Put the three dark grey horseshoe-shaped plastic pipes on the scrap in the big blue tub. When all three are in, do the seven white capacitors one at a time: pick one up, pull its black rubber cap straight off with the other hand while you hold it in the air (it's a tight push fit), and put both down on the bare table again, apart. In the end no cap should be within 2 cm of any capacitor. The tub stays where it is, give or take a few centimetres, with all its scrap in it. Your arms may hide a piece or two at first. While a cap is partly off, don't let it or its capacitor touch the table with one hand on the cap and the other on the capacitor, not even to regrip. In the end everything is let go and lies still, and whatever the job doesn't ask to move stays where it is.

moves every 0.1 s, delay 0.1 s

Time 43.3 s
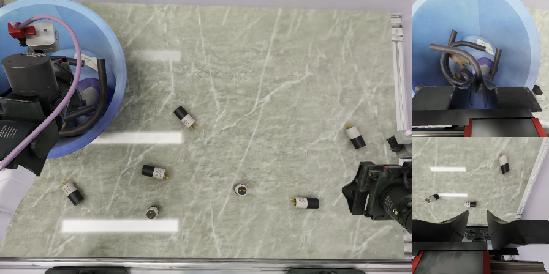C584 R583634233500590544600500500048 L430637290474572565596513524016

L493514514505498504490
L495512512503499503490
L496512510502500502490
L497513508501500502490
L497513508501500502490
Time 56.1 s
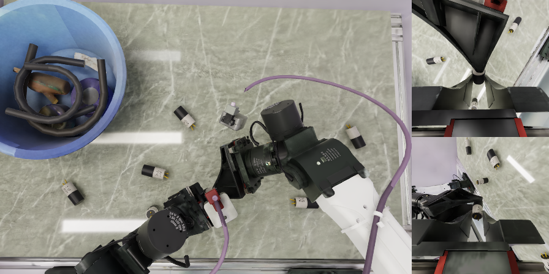C584 R509633230418555482549583527027 L504637230565566539554497416031

R518486514 L496504499
R520485515 L494506497499499503490
R523484516502501498490 L493509496498499504490
R525484517503502498490 L491512495497499506490
R530483520506502493490 L481520489494497508490
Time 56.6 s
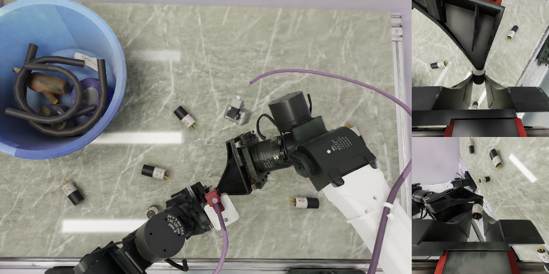C584 R512629232417553480547584526027 L506633232568560541553498416031

R535483523509503489490 L471527483491495511490
R543495527518503475490 L449532473484490517490
R552510530527504463490 L430540463477485524490
R562536533536505448490 L408548454468479533490
R574558539545507435490 L389553448461474540490
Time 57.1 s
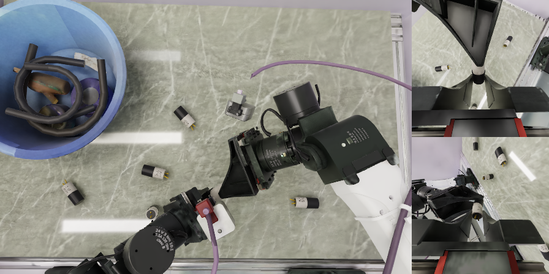C584 R512622231420555477548582530027 L505627230571555544555495417031

R589577547551510427490 L375554447458470545490
R586585541550509426490 L386531455465470537490
R560574524538502445490 L412521462473475527490
R538557523529499466490 L425520469477478521490
R523534531522501485490 L438531475485485514490
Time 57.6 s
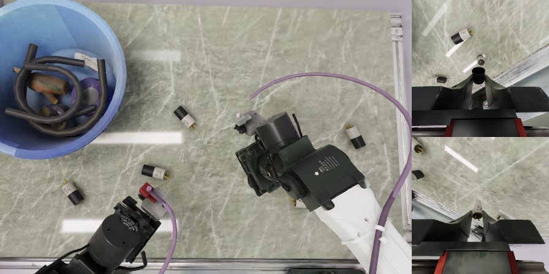C584 R536653235476597505585519549027 L466641215522594527582497443030

R514522533519503494490 L447543478489491509490
R506512527515502498490 L464549484494497504490
R502510520511501499490 L480545495
R501506516508500499490 L497536508504504498490
R502505514507500499490 L506529515506504496490
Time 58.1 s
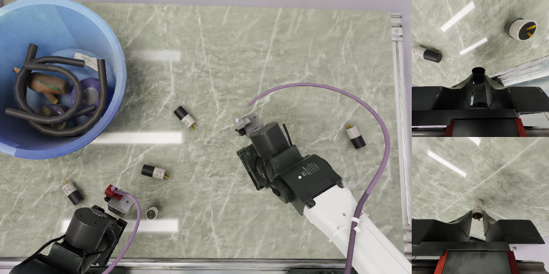C584 R540664240483597517587506550027 L446657205504599513590502456030

R502503511506500498490 L510521519507504495490
R504502509505500498490 L510518519506503495490
R504500509504501498490 L510514517505502496490
R504499509504501498490 L509512515505502496490
R504499508504500498490 L509508513504502496490
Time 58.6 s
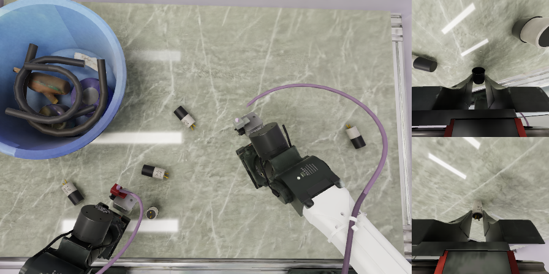C584 R540666241483597519586506550027 L445665206505599515589502454031

R504499509504500498490 L508505512504502496490
R503499508504500498490 L508503511503502496490
R503499508503501498490 L508503510503502496490
R503499506502501498490 L507503509502502497490
R501499501 L507503508502502497490
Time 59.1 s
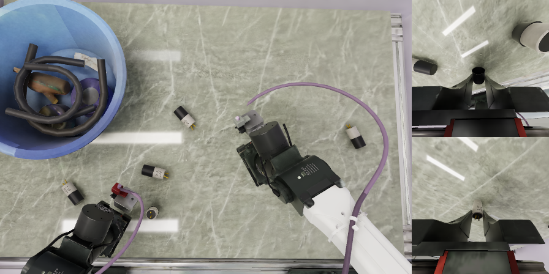C584 R541666243484596522587503550027 L446666207506598517589502454031

L506502508502501497490
L505501506502501497490
L504500504
hold
hold
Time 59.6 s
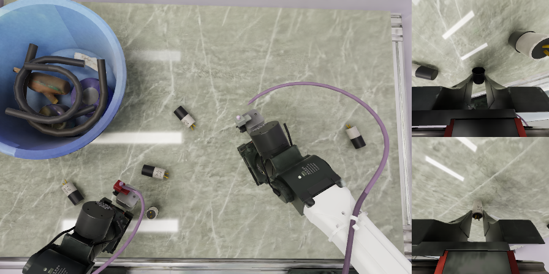C584 R541666244485596523587502550027 L448667209509598519588501453031

hold
hold
hold
hold
hold
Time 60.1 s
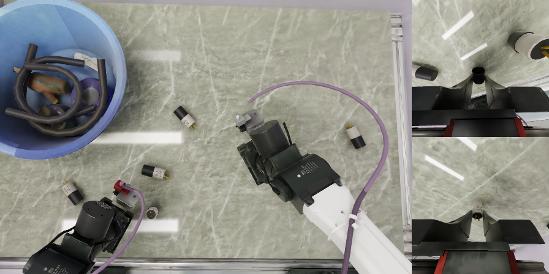C584 R541666243485596522587502549027 L448667209510598519588500453031

hold
hold
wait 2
R499499501501500501531 L499500499499500501519
R499499501501500501531 L499500499499500501519
R499499501501500501529 L499499499499500501518
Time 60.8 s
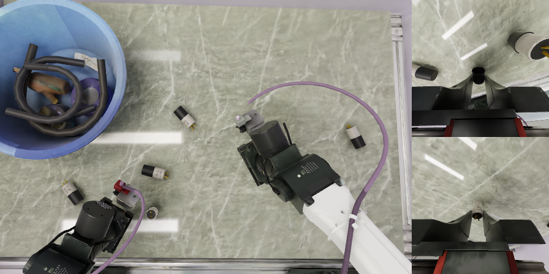C584 R541666243486597522587502549041 L448667209510598519588500453039

hold
R500485500 L498487499
R501471499 L498475498
R501450498 L505453501501503500500
R501433497 L511436505503506499500
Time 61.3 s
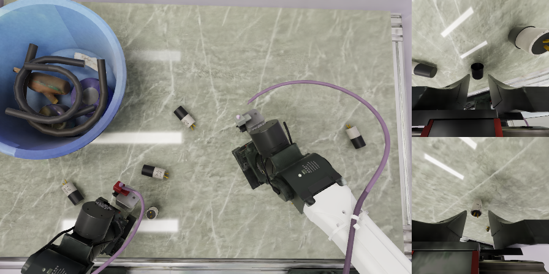C584 R541663243486597521587502549056 L447664208509598517588500453048

R502432495 L528438510502511499500
R505439491 L540449510500516500500
R507464487497500498500 L546477509498516501500
R508484486496500497500 L546497511498513501500
R507495487496500498500 L539506511499509501500
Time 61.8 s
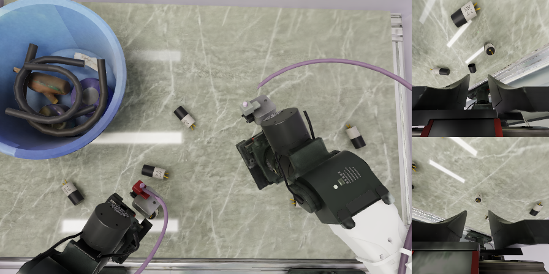C584 R540643246484595525587502550056 L460646213513598517578500437048

R506497491 L538501517503506498500
R504496494 L530494519506503496500
R502496496 L521492516507500495500
R501496496 L512493512506499496500
R501496498 L510493509505499497500
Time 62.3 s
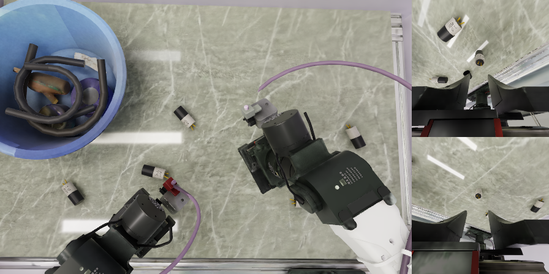C584 R541642243485597522587502549056 L469648215513598513573500431048

R501496499 L509493509505499497500
R500498499 L509493508504500497500
L508494508504500497500
L506496506503500498500
R500502500 L503498503
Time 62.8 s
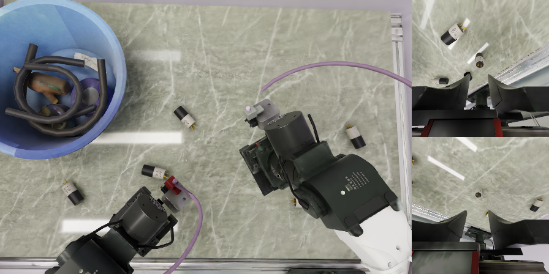C584 R541641243485596523587502550056 L470647216515598516573500432048

R500502500
R500502500
R500502500
R500502500
R500502500
hold
L501507500
L502513501
L503522501
L502530500
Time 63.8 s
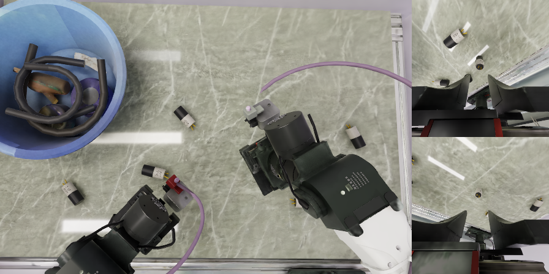C584 R541641243485596523587502550056 L472647218516597518573501432048

L500535497
L500533498
L500527499
L500522499
L498517497
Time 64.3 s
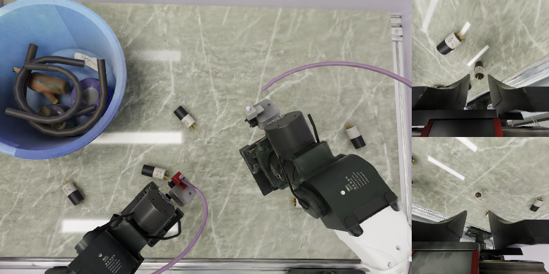C584 R541641243485596523587502550056 L473655219516597518573500432048

L497513496
L495511495
L495510494498500502500
L494511493497500502500
L494511492497500502500
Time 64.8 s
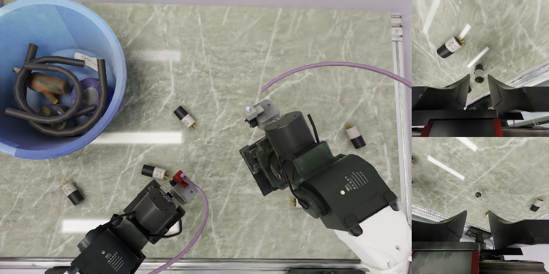C584 R541641243485596522587502550056 L474657220517597519573500432048

L494509493497500502500
L496506496
L499502499
hold
hold
